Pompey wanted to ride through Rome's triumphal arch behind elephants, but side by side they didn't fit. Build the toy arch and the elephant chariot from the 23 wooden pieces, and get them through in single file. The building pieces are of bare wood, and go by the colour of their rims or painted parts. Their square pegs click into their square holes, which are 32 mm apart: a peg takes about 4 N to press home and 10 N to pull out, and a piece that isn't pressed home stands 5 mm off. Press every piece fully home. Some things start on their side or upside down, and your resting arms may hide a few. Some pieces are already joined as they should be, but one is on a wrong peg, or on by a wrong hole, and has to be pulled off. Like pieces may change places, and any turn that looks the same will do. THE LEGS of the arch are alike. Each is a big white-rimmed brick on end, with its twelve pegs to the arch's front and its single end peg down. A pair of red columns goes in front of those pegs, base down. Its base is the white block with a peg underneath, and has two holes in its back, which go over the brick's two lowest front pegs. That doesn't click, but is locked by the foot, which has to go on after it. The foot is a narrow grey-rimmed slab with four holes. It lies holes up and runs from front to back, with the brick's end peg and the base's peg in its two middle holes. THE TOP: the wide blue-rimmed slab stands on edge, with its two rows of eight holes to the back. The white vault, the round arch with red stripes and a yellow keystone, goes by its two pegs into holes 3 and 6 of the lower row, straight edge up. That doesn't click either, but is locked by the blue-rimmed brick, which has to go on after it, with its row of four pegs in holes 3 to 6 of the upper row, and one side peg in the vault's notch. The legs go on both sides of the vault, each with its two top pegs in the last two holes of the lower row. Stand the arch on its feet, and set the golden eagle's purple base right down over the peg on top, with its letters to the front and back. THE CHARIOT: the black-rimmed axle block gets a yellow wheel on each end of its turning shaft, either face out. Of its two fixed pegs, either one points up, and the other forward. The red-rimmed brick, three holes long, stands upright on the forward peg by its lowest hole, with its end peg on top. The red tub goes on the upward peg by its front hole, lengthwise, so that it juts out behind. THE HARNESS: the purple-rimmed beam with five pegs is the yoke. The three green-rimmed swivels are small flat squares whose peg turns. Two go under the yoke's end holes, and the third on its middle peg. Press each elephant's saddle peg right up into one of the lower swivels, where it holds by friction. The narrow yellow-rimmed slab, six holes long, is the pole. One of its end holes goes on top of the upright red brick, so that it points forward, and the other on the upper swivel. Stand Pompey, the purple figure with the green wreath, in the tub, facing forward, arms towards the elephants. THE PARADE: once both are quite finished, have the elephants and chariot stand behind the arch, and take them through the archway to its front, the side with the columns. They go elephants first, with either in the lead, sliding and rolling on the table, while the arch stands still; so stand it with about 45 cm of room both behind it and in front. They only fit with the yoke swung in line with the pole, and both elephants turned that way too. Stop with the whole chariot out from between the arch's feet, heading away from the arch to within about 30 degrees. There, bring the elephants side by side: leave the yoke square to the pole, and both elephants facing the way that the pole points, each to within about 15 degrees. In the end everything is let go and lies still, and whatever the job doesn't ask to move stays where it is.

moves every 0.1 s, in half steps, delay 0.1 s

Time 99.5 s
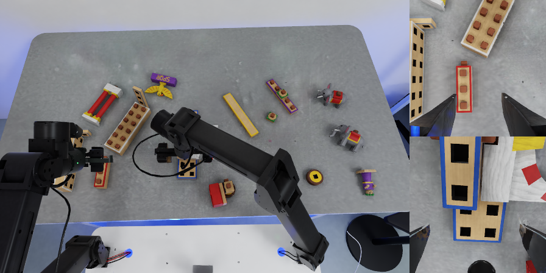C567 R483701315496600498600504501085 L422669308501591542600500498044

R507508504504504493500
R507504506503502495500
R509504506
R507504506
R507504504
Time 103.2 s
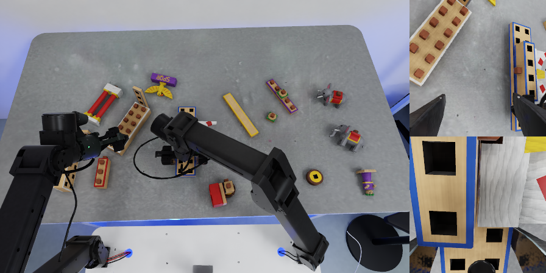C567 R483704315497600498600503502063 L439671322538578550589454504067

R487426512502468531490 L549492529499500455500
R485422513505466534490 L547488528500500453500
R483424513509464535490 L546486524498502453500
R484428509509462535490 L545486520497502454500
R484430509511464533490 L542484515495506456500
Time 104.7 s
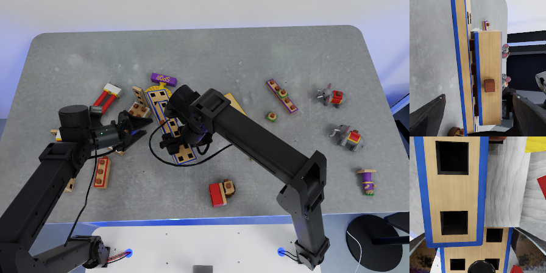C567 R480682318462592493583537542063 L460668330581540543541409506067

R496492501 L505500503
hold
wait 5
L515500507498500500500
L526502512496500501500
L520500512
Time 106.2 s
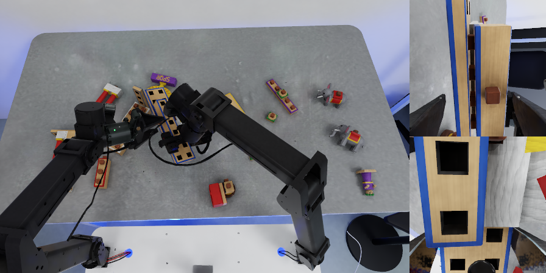C567 R479680318460592493582538542063 L468670333583540540540409508067

L508502510
L512504511
L512504513
L506502511
L502500509
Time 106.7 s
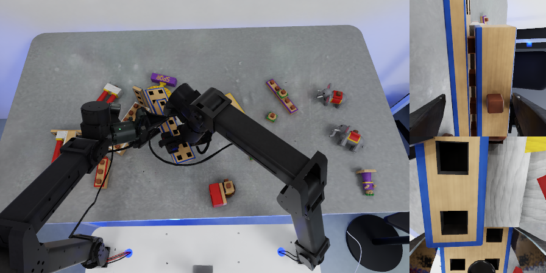C567 R479680318460592493582538542063 L470671334583540540540409509067

L499498506
L499498506
L497498505
L497498505
L499498504
hold
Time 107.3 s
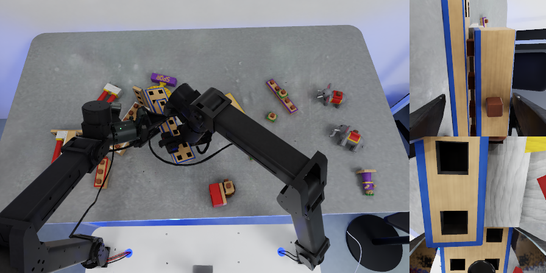C567 R479680318461592493582538542063 L471671335582540541540409508067

L500500502500500500460
L500500500500500500460
L500500500500500500460
L500502500500500500460
L500500500500500500460
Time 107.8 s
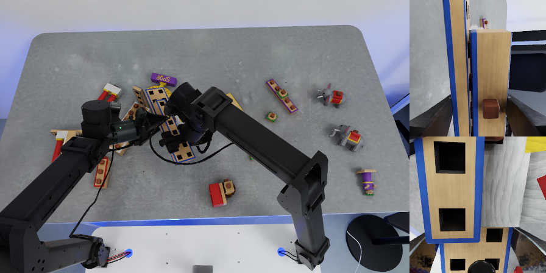C567 R479680318460591493582540542063 L470671335582540541540409509049

L500500498500500500460
L500500498500500500460
L500500498500500500460
hold
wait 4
L500500500500500500515
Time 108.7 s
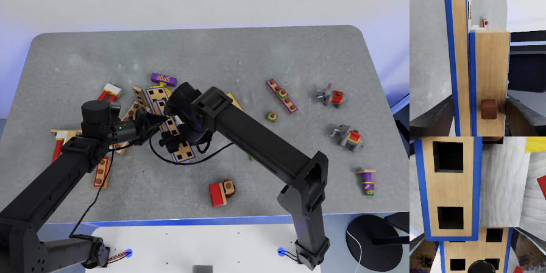C567 R479680318460591493582539542063 L470671335582540541540409508048

L500500500500500500515
L500500500500500500513
R497498495
R497498495
R498498498
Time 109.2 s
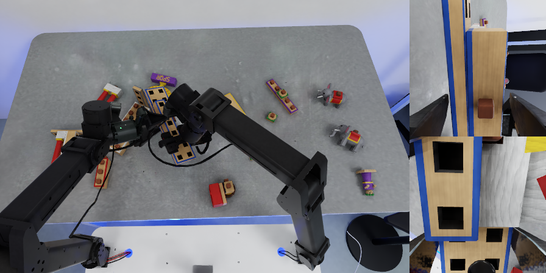C567 R480680318462592495582537543063 L471671335582540541540409508061

hold
hold
hold
L493496496
L485492493
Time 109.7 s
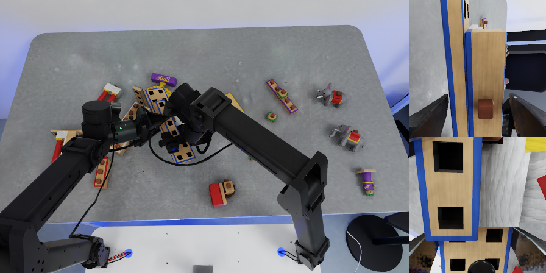C567 R479680318461592493582538542063 L471671335582540541540409508061

L463484484501500504500
L444478476504500509500
L446478476504500509500
L454488484508498520500
L457500491509494533500
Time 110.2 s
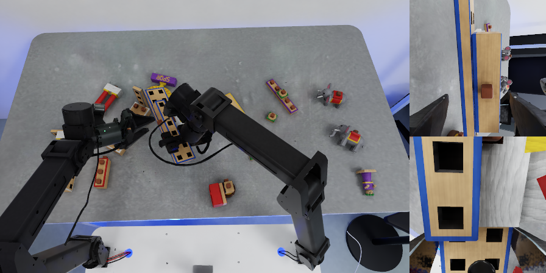C567 R479680318460592493582538542063 L461667331579543544544411508061

R497506497499504496490 L451506492509492543500
R495512497497506493490 L449508491509492545500
R491526496495516485490 L448510485506494546500
R485536493494522478490 L447508480506496546500
R484542488494528472490 L446506476504498548500
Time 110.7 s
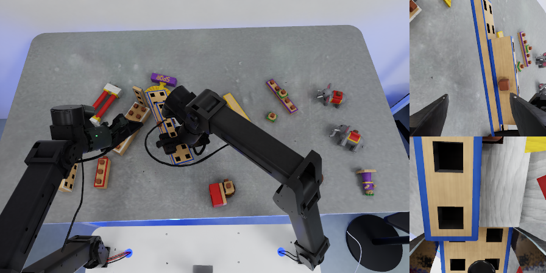C567 R478683318465593493586535537063 L450669329560562550570428506061

R486544487494530470490 L446506474502500547500
R492546488498532469490 L445504470500502547500
R494546491500534469490 L444502466498504547500
R494548489503534468490 L445500462496506546500
R496548489505534468490 L444498457494506546500
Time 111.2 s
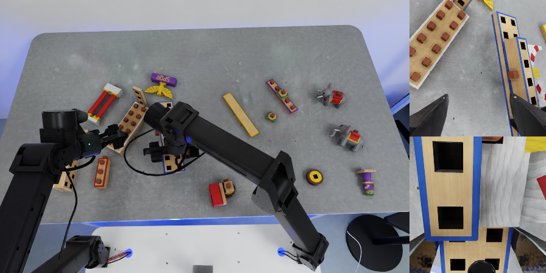C567 R473694314482598495597518517063 L438670322535579551590457505061

R502554490506528471490 L448496458493506541500
R507554495507522477490 L457496462494506536500
R508548500508518481490 L465496470494506529500
R509534504509514486490 L476496479496504520500
R513520507507508487490 L479494481497504516500
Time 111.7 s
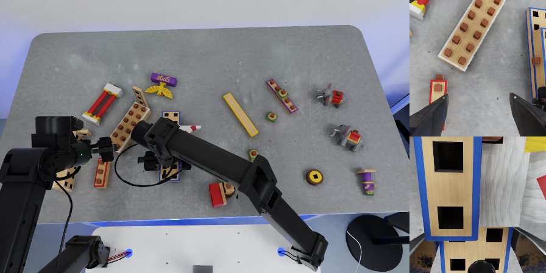C567 R470705310495600498600505502063 L428669314513588546599484502061

R515508505506504489490 L481492482497504514500
R515504505506504491490 L483492482497504514500
R515502507506504491490 L485494485497504512500
R515502507506504491490 L487494485497504512500
R515500507506502491490 L486494487497504512500
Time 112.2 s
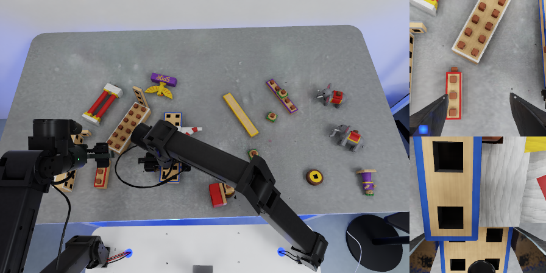C567 R470707311497600499600503500063 L424668311506590544600493499061

R511500504504502493490 L486492487497502512500
R506500501 L488494489498502510500
L493494492
L497496495
L500496498
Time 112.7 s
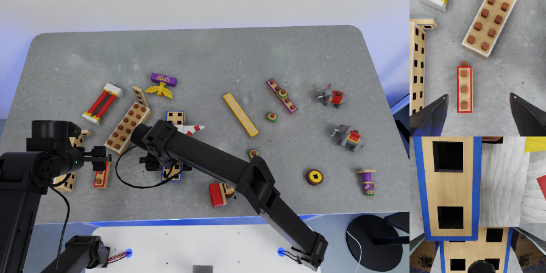C567 R472706311500600501600500499063 L422668309501591542600500498061

L500496498
L500496498
L498496498
hold
hold
hold
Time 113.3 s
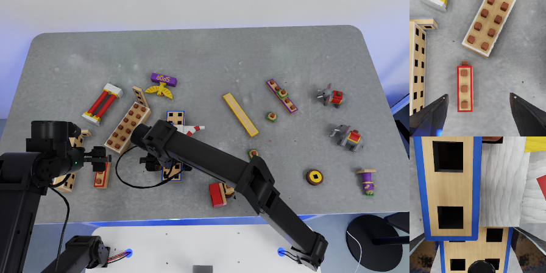C567 R472707311501600501600499499063 L422667308501591542600500498061

hold
R500510500
R500520500
R500526500
R500518500
R500514502
R500516500
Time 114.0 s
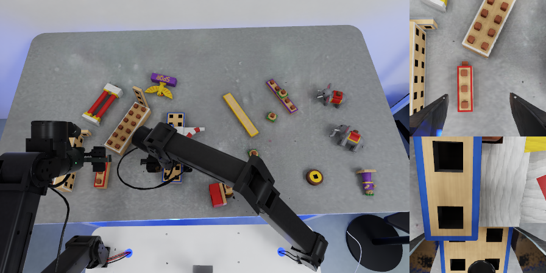C567 R472710311500600501600500499063 L422667308501591542600500498061

R502518500
R502514500
R500514500
R500514500
R502512500
